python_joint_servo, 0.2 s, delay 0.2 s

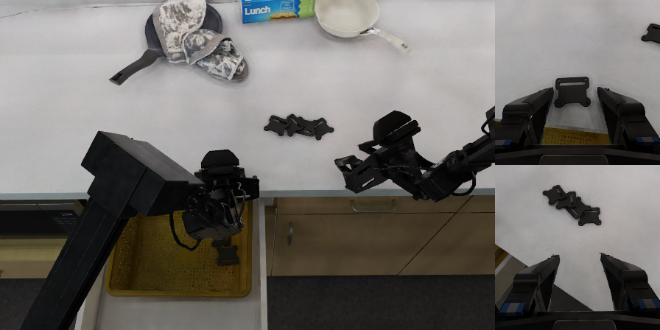R joints 5 41 34 -37 -39 10, 454 -186 67, 67 41 -62, 53 -84 1, 58. L joints -38 55 19 -56 -49 19, 452 89 14, 84 12 -54, 11 -99 -5, 60. Camera -15 15 845, 50 1 -87, -1 -100 -2
right.servo_j([0.087, 0.708, 0.601, -0.649, -0.684, 0.182])
right.gripper.move(0.058)
left.servo_j([-0.669, 0.955, 0.328, -0.981, -0.860, 0.327])
left.gripper.move(0.060)

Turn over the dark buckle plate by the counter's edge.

right.gripper.move(0.059)
left.servo_j([-0.658, 0.983, 0.310, -0.972, -0.865, 0.303])
left.gripper.move(0.061)
